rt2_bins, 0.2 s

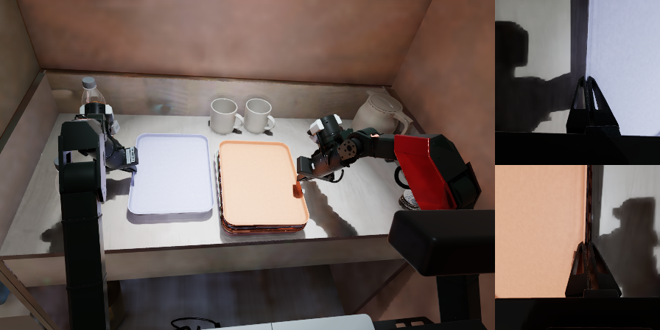R 438 -117 90, 37 26 -89, -1 -96 -28, 2. L 506 345 40, 39 -24 -89, 5 -96 28, 1. Camera -123 189 719, 68 -18 -71, -11 -98 14

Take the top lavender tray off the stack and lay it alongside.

0 128 128 128 128 128 128 255 128 128 122 128 129 128 255
